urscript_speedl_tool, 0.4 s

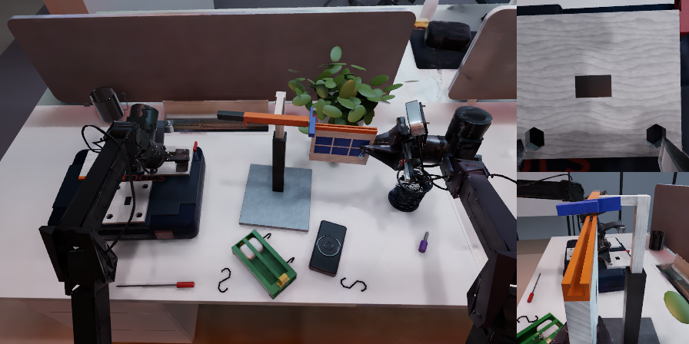R 207 519 467, -99 1 14, 14 1 99, 11. L -274 694 563, 0 91 41, 100 0 0, 81. Camera 815, -3 79 61, 100 3 0

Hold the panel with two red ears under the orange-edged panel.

speedl(in_tool([-0.002, 0.001, 0.011, 0.00, -0.01, -0.02]), a=5) # right
rq_move(255) # right
speedl(in_tool([0.000, 0.001, 0.028, 0.00, -0.02, 0.00]), a=5) # left
rq_move(16) # left
